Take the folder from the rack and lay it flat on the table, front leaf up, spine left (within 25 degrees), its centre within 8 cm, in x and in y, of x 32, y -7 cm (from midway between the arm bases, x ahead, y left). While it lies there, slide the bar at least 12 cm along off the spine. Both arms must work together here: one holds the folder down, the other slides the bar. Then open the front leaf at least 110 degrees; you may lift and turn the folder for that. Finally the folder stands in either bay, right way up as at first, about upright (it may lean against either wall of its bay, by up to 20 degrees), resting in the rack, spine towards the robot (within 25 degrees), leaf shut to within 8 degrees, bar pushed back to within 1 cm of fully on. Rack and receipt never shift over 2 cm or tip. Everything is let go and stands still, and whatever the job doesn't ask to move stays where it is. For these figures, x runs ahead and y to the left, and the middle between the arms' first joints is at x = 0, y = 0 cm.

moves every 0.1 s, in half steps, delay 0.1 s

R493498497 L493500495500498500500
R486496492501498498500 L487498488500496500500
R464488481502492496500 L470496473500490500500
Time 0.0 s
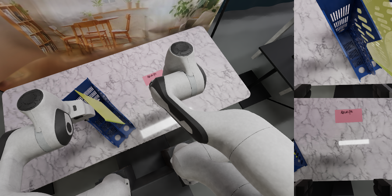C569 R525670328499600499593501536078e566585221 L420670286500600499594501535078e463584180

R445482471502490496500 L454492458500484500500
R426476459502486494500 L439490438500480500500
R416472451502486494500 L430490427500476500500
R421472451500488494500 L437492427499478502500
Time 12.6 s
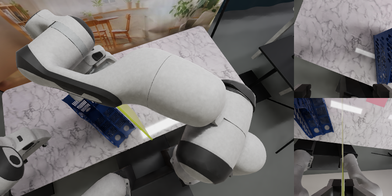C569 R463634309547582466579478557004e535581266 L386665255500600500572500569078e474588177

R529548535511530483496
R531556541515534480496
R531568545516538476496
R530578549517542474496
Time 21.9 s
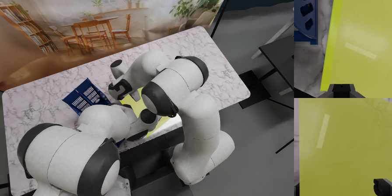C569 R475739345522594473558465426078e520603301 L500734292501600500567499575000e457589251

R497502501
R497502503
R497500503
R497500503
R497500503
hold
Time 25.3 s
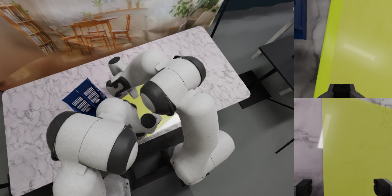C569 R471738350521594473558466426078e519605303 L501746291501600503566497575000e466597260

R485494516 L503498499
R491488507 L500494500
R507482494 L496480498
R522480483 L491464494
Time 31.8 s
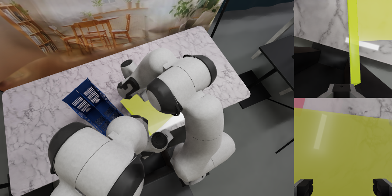C569 R488741345522593470557463427076e524601301 L512740266501600499578501563000e471590248

R510524497 L501494503
R510524497 L502500501
R510524497 L502504501
R510524497 L503506499
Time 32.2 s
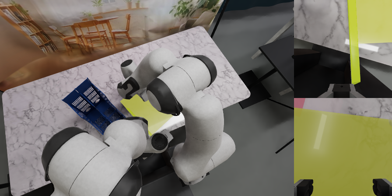C569 R488741345522593470557463427076e524601301 L511737266499600501578500563000e470588245

R510524497 L504506500
R510524497 L504506500
R510524497 L504506500
R510524497 L504506500
R510524497 L504506500
R510524497 L504506502
R510524497 L504506502
R510524497 L503504503
R510524497 L505502504
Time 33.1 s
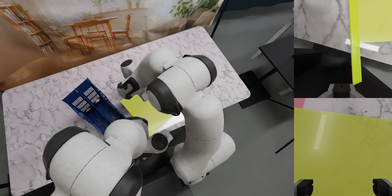C569 R488741345522593470557463427076e524601301 L511738265499600500578501562000e470588245

R510524497 L502500505
R510524497
R510524497
R510524497
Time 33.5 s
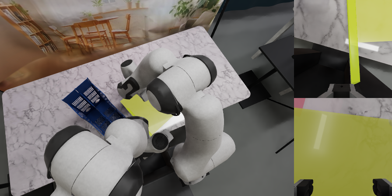C569 R488741345522593470557463427076e524601301 L511738266499600500578500563000e471588246

R510524497
R510524497
R510524497 L499502508500498500536
R510524497 L498504516501498498536
R510524497 L497508535501496498529
R510524497 L496512548498494499508
R510524497 L498512542
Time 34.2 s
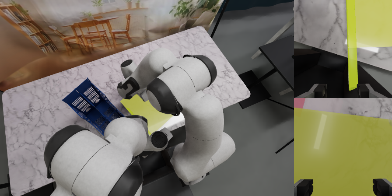C569 R488741345522593470557463427076e524601301 L511738269499600501577500564038e470589247

R510524497 L495518539498496499500
R510524497 L496520531
R510524497 L500518522
R510524497 L501520513
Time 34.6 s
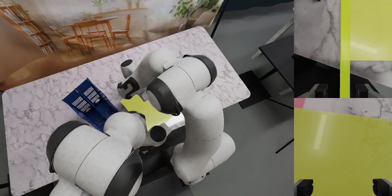C569 R488741345522593470557463427076e524601301 L510740274500600500574500567036e470591250

R510524497 L501522507
R510524497 L500520504
R510524497 L504520502
R510524497 L506520500
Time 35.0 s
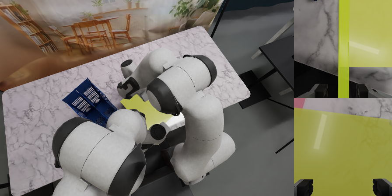C569 R488741345522593470557463427076e524601301 L509743276498600500575501567036e472593253

R510524497 L507518499
R510524497 L509516499
R510524497 L509512499
R510524496 L509508499
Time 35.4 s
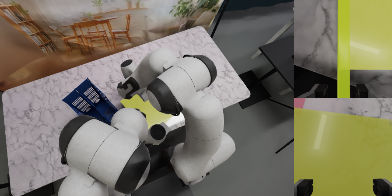C569 R488741345522593470557463427076e524601301 L509746276498600500575502566036e474595254

R510524496 L507504499
R510524497 L507502499
R510522497 L505500498
R510522496 L505498498
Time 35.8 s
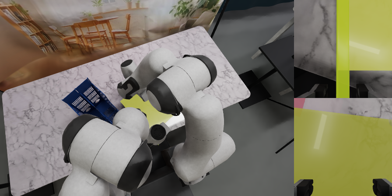C569 R488741345522593470557463427076e524601301 L509747276498600500575502566036e475595255

R510522496 L504498500
R510522496
R510522496
R510522496
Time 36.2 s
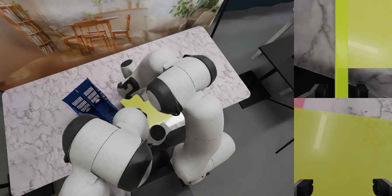C569 R488741345522593470557463427076e524601301 L510746276500600500575500566036e475596255

R510522496
R510522496
R510522496 L498500499500498500464
R510522496 L500500500500498500464
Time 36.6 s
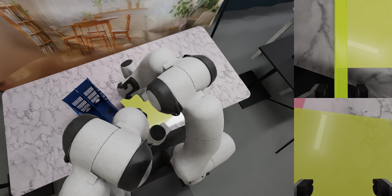C569 R488741345522593470557463427076e524601301 L510746276500600500575500566028e475596255

R510522496 L500500500500500500479
R510524496 L500500500500500500487
R510524496 L500500500500500500487
R510522496 L500500500500500500487
R510522496
R510522496
R510522496
R510522496
R510522496
R510522496
R510522496
R510522496
R510522496 L500498500
R510522496 L500496500
R510522496 L501492498
R510522496 L502488496
R510522496 L507488488
R510522496 L513488479
R510522496 L517488464500504500490
R510522496 L522490451
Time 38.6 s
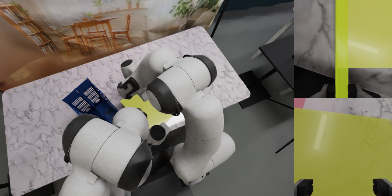C569 R488741345522593470557463427076e524601301 L510746275500600500575500566014e476596255

R510522496 L526490437500506500490
R510522496 L524490434500508500490
R510522496 L518488445500506500490
R511522494 L512488453500506500490
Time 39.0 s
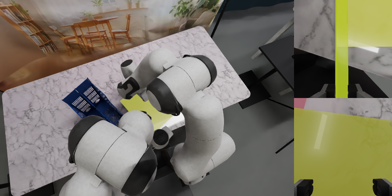C569 R488741345522593471557464426076e524601301 L514747270500600500576500565014e479596253

R511522494 L508486460
R511522494 L504486463501506498490
R511522494 L505486461501506498490
R511522494 L503486465
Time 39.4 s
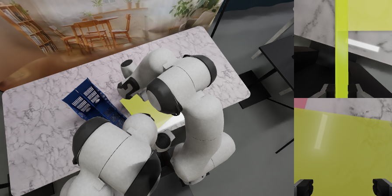C569 R488741345522593471557464426076e524601301 L515747266500600500577500564014e481596252

R512522492 L506486464
R512522492 L506486464
R512522492 L505486465500506500490
R512522492 L504486469
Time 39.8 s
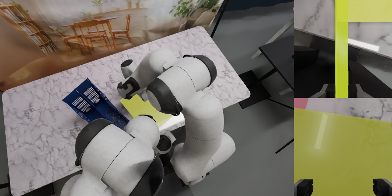C569 R488741346521593471557464426076e524601301 L516747264500600500577500563014e483596250

R512522492 L502486473
R512522492 L501486477
R512522492 L500486478
R512522492 L500486478
